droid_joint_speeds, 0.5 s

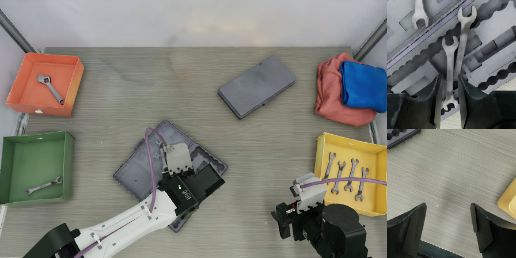R joints 13 40 32 -35 -7 -6, 213 -236 136, 68 29 -67, 38 -92 0, 61. L joints -53 112 75 -41 -29 -64, 279 29 42, 49 13 -86, 27 -96 1, 21. Camera 135 -7 863, 37 1 -93, 1 -100 0

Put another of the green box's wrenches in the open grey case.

[0.00, 0.00, 0.00, 0.00, 0.00, 0.00, 0.33, 0.00, 0.00, 0.01, -0.01, 0.00, 0.00, 0.94]
